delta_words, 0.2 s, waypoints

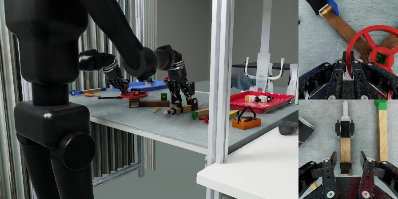R 147 239 1207, 26 94 23, 66 0 -75, 51. L -116 229 1372, 38 81 44, 74 1 -67, 10. Camera 289, 0 19 98, 100 1 0

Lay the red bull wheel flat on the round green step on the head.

R right 0 tipaway 0 close 1 L down 8 near 1 tipaway 0 close 10
